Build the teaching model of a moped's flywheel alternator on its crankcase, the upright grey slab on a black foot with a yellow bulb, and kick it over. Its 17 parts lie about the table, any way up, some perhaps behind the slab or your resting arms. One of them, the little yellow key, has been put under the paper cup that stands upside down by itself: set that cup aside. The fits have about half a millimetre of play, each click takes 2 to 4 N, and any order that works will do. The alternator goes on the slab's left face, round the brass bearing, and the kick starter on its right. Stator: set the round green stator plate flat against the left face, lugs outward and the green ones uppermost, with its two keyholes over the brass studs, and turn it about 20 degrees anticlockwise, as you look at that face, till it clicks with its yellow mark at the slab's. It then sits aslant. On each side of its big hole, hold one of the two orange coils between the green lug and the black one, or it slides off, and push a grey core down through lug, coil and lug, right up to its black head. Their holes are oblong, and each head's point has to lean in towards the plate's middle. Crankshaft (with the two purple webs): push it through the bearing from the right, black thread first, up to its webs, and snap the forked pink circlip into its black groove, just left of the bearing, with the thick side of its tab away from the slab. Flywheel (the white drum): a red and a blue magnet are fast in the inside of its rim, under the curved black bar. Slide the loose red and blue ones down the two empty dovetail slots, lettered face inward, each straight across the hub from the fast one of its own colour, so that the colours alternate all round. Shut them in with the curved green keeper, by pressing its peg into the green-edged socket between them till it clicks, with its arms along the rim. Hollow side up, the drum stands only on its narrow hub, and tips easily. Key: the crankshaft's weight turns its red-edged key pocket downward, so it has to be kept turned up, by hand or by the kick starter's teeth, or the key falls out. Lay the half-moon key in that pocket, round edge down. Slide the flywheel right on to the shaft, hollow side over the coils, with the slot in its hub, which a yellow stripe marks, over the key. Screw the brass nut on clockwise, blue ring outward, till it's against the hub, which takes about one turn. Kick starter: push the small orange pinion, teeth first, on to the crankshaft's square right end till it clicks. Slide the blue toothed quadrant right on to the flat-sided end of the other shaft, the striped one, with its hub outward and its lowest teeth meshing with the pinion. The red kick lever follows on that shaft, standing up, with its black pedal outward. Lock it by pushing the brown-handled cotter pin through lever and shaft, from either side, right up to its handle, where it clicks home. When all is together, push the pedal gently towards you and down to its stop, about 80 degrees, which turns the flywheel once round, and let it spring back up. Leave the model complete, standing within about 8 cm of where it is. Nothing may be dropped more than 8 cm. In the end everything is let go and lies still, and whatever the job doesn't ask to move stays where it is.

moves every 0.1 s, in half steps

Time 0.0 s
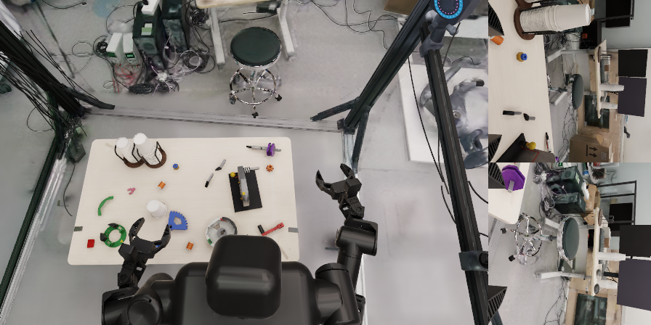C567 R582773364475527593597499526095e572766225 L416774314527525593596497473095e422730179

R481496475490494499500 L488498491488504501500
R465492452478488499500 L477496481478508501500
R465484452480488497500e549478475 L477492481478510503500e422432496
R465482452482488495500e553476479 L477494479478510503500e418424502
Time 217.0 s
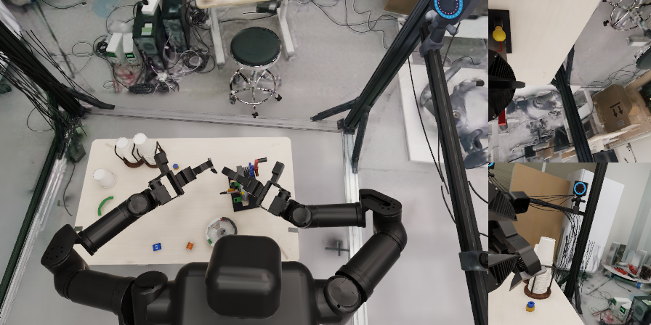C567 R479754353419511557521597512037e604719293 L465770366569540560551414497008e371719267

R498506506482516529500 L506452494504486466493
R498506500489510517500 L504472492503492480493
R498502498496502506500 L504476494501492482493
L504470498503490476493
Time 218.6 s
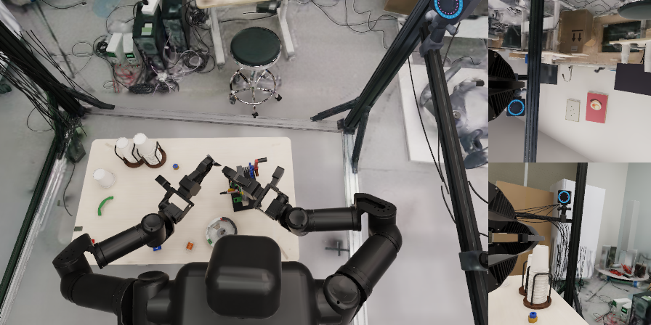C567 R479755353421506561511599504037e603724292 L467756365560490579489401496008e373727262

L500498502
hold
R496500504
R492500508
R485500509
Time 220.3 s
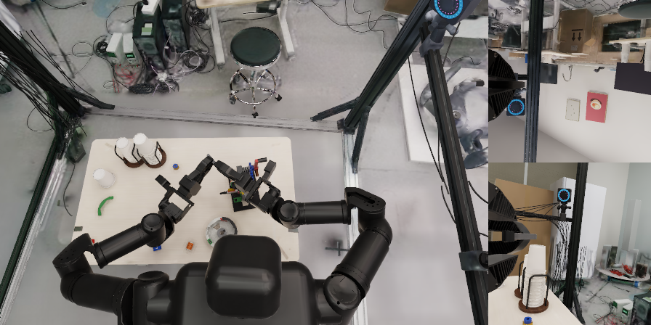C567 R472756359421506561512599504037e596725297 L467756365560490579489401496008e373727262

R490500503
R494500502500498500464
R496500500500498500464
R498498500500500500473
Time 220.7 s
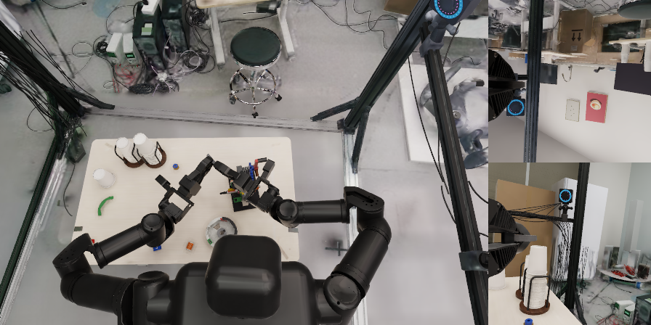C567 R471756359420506560511599505012e595725297 L467756365560490579489401496008e373727262

R500500500500502500490
R500500502500500500490
R500500500500500500490
hold
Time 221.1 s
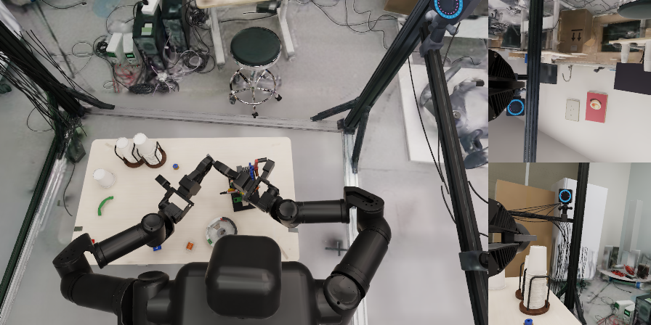C567 R471756359420506560511599504012e595725297 L467756365560490579489401496008e373727262

hold
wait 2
L500500500500500500516
L500500500500500500516
L500500500500500500514
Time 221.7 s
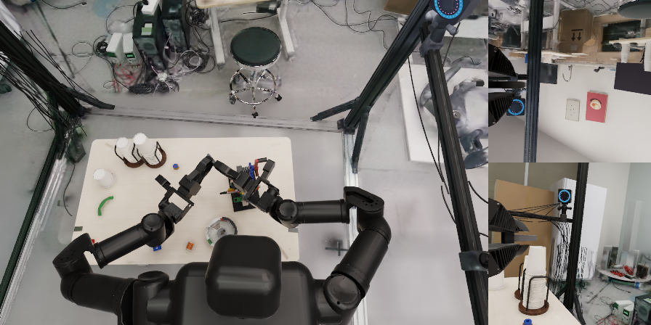C567 R471755360420506560511599505012e595725297 L467756365560490579489401496019e373727262

L500500500500500500506
hold
hold
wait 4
R502500496497496484490 L491500487
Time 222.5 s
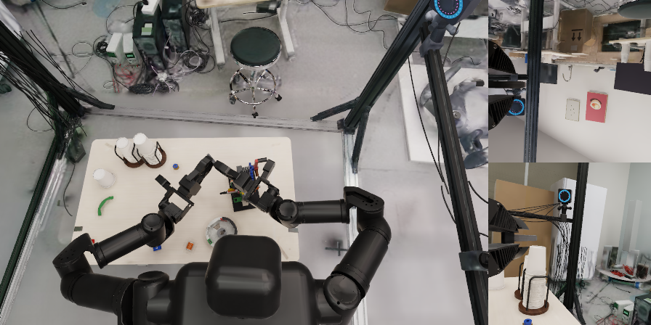C567 R471756359420509560514599504012e595724298 L467756365560490579489401496022e372727262

R505498490496492470490 L481502475
R507490488496490464490 L468506460
R511498483496490464490 L461510450
R509498476498490468490 L455514441498500502524
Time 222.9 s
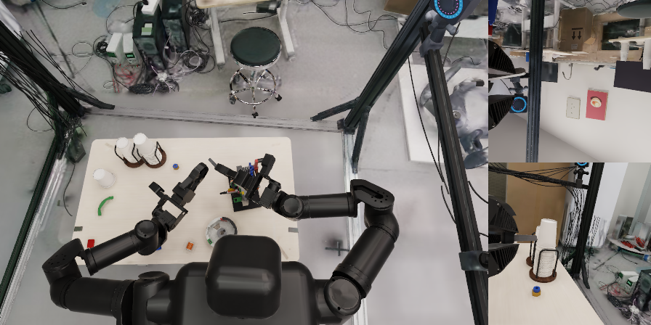C567 R473757356422531554538593502012e598715300 L460756356560489579489401495025e369720258

R511504477498492470490 L455514439498500502524
R509504480497494478490 L466514454498500502519
R511508475497492474490 L485510477498500500507
R518518465494492466490 L496504494
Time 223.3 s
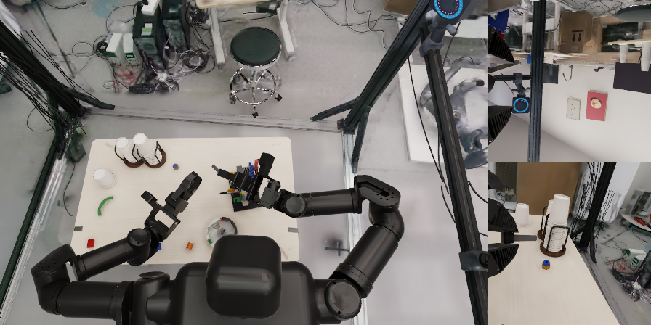C567 R476759351428549549556583501012e599707301 L455757349560490579489401496046e366714254

R518520459496490464490
R518522457496490466490
R520526455494488466490
R520528455494488464490
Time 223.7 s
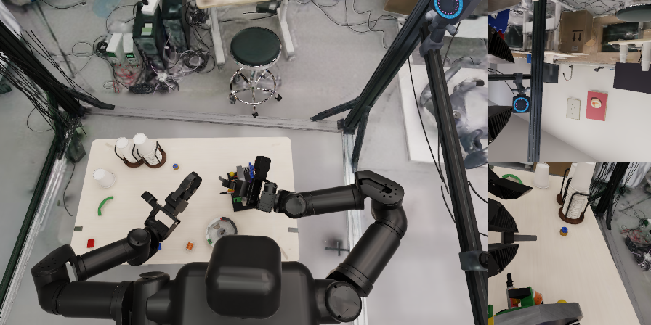C567 R481765342440568542576565502012e598701303 L455757349560490579489401496046e366714254

R520530457496490464490
R519530453496490464490
R518532455494490464490
R516532459494488464490
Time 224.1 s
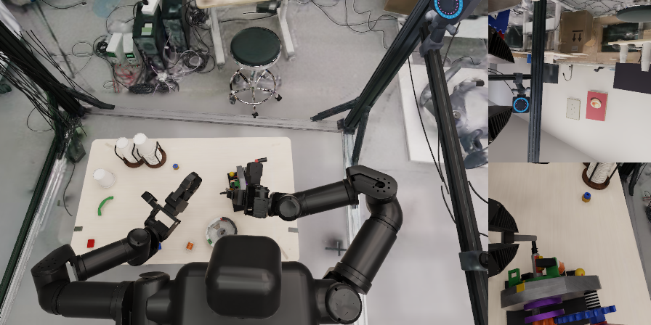C567 R485772333458584535590543506012e592696307 L455758349560490579489401496046e366714254

R516532465494488464490
R516530471494490464490
R513528477496490464490
R509524480496490466490
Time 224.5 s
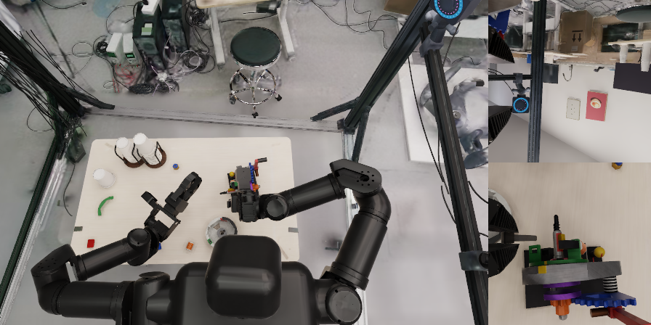C567 R489778327479593529598518511012e582692312 L455758349560490579489401496046e366714254

R505514490497494478490
R502514498499496482490
R504518498497496480490
R502514498497496484490
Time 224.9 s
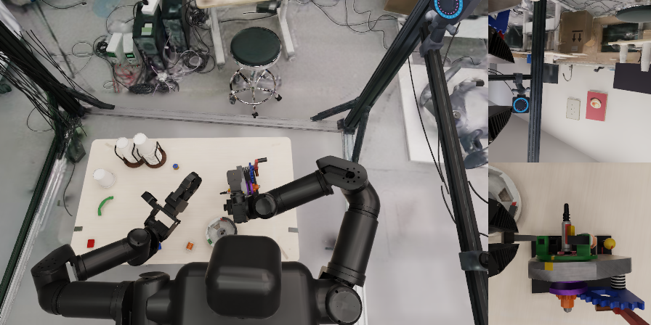C567 R490782325492596526599504515012e574691315 L455758349560490579489401496046e366714254

R500510504499498490490
R500512506
R500514506e496518502
R500516506500498496490e496520502
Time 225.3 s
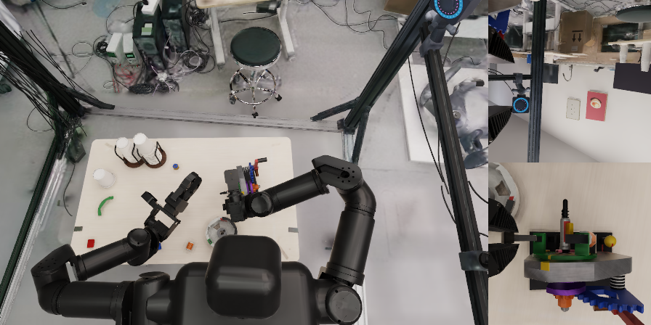C567 R490784327496596526599500516012e571692316 L455758349560490579489401496046e366714254

R498512504
R496504504
hold
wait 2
L502500496500502502500e498496500
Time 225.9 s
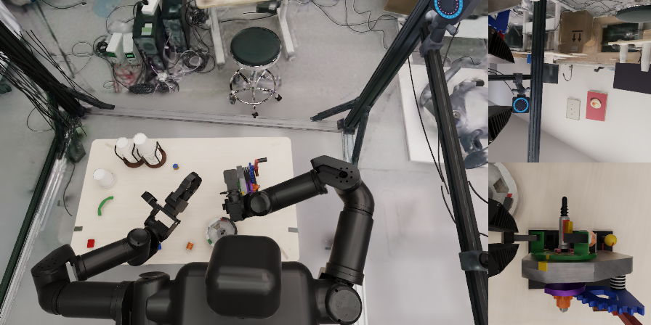C567 R490785327497596526599499516012e571693316 L455758349561490579489401496046e366713254

L509498488502508506500e498488500
L517494477505516512500e494478498
L522492467509522519500e494470496
L520498455509526525500e492462492
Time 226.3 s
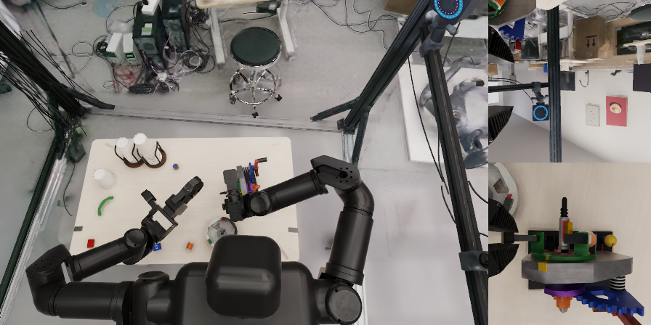C567 R490785327497596526599499516012e570693316 L458758343571494570499400493046e365708253

L517506443510528531500e491454483
L508516430510530537500e491450475
L498530422508532540500e494448466
L483542417508530544500e495452454
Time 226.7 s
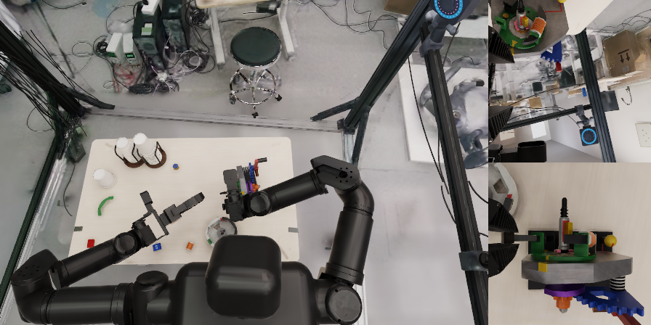C567 R490785327497596526599499516012e570693316 L459763328584512552524404484046e364699248

L467552414507528548500e499458442
L453560413505524548500e502466430
L442568417505520548500e506476424
L436574418503516548500e510488418
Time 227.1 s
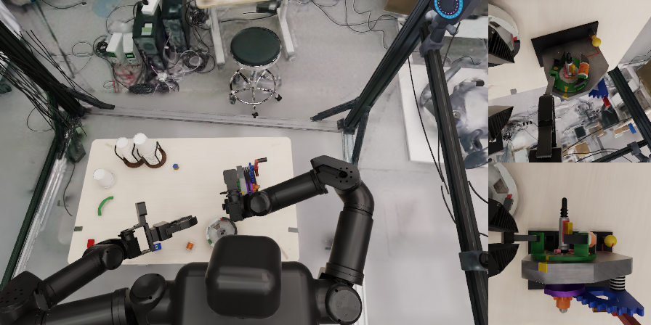C567 R490785327497596526599499516012e570693316 L449778309582542538553419474046e365693234

L434578424503512546500e517502415
L440576433504508542500e521518415
L447574439502506538500e524530419
L459570450502504534500e528540425
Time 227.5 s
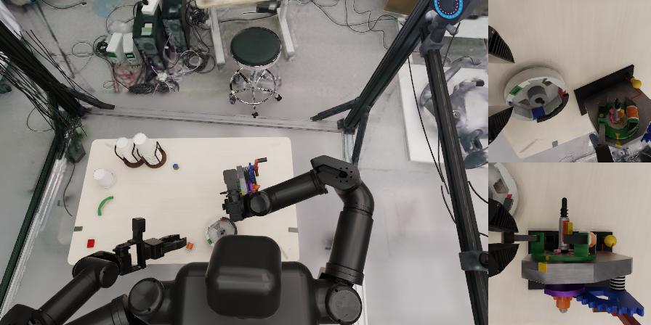C567 R490785327497596526599499516012e570693316 L436795294568566533574440470046e369696217

L468566462504502530500e530548434
L479558473505502524500e531552444
L489552483505502520500e528554455
L496542494505502518500e526550465
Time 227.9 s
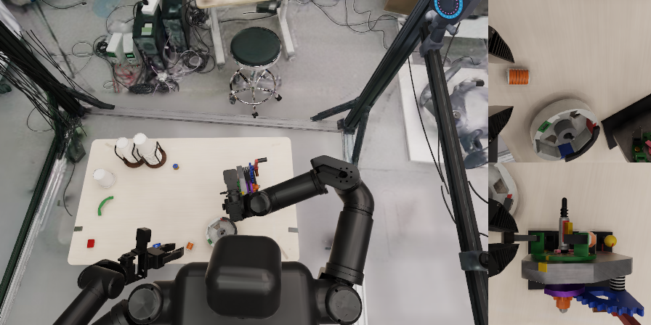C567 R490785327497596526599499516012e570693316 L430808287555577534583455467046e375705206

L504532498503500514500e523544475
L506522502504500508500e517534483
L506512504e511520491
L502502504e504508496
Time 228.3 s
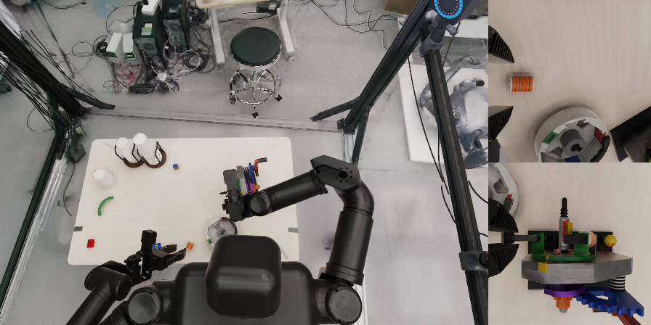C567 R490785327497596526599499516012e570693316 L431812287551579535585460466046e378711203

hold
hold
hold
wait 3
L504504504502500502485
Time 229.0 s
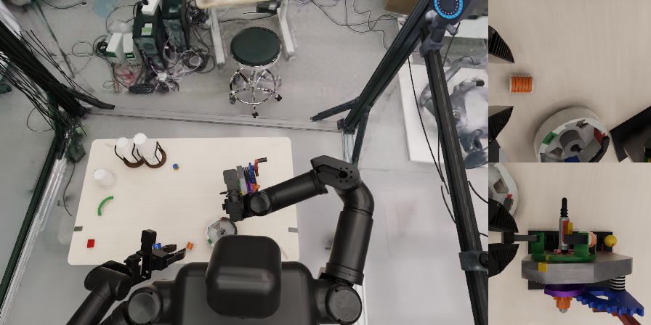C567 R490785327497596526599499516012e570693316 L431812287550579535585461466045e378711203

L508510506502500502485
L512512505500500500489
L508512506
L508512506
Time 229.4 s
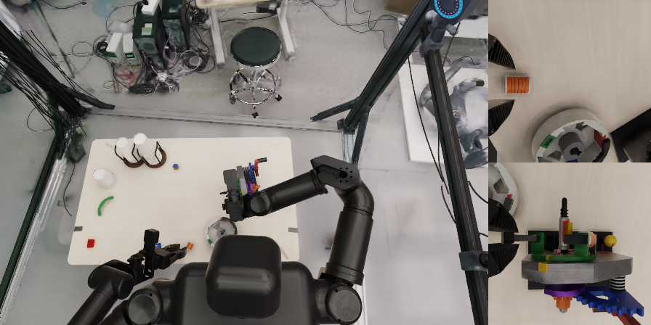C567 R490785327497596526599499516012e570693316 L432814288550579535586461466033e377713204

L508512506
L508510504
L508510504
L508510506
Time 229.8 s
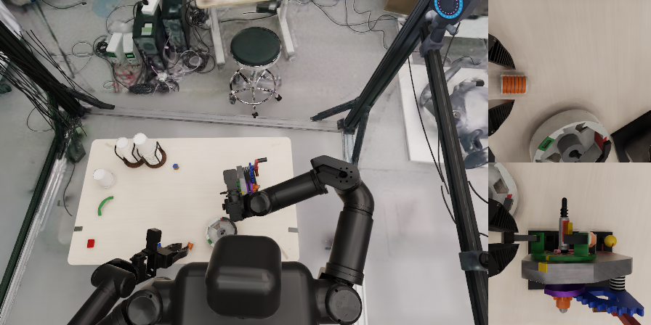C567 R490785327497596526599499516012e570693316 L434816289550579535586461466033e377715206

L508512506
L508512506
L508512506
L508512506
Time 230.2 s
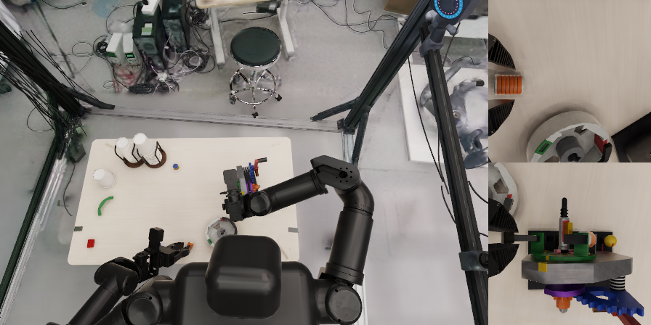C567 R490785327497596526599499516012e570693316 L435819290550579535586461466033e377718208

L508512506
L508512506
L506512508
L506508506
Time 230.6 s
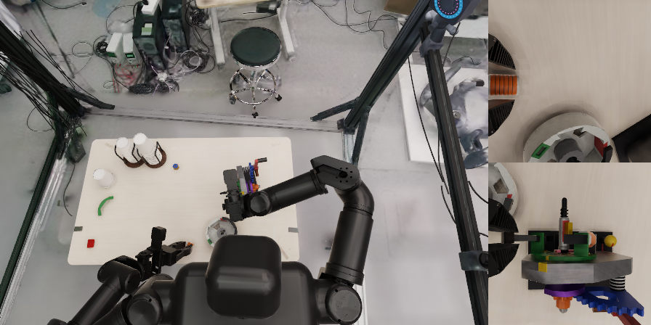C567 R490785327497596526599499516012e570693316 L437821291550579535586461466033e377720210

L504508504
L506510504
L504510504
L504506504
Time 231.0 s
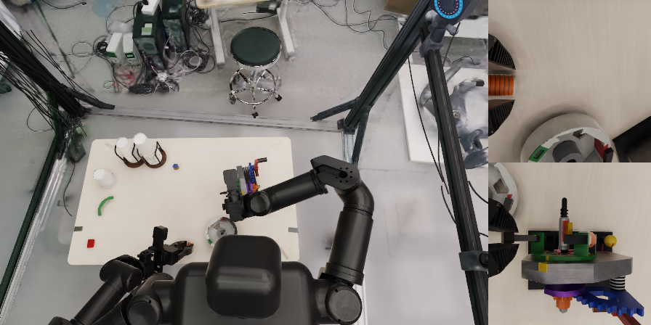C567 R490785327497596526599499516012e570693316 L438822292550579535586461466033e377722211

L502504502502502502467
L502502502502502502467
L500500500500500500477
L500500500500500500477
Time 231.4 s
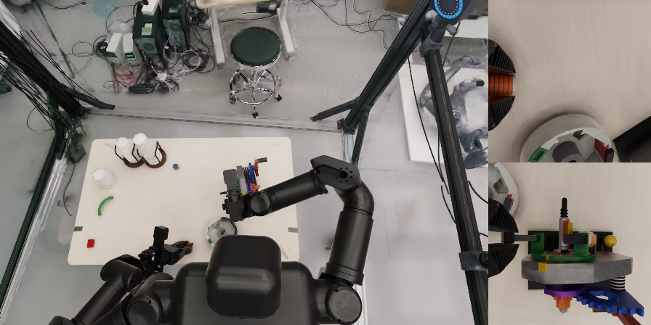C567 R490785327497596526599499516012e570693316 L438823292550579535586462465024e377722211

L500500500500500500477
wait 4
L502486500498496500490
L502470502496490500490
L504464506492480498490
L504468506490472497490
